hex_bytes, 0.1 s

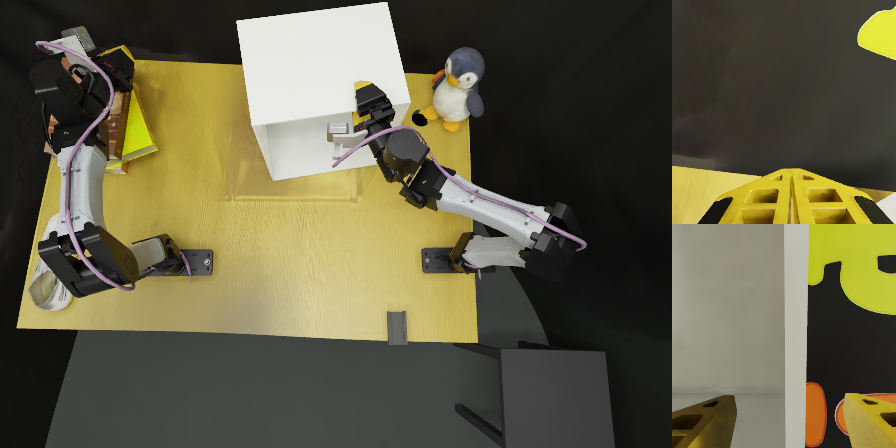R 74 716 418, -42 2 91, -2 -100 2, 56. L -417 740 520, 26 21 94, 88 -45 -15, 0. Camera 1300, 4 98 20, 100 -4 0

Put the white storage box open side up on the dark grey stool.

800800800800800800662800800800800800800FFF
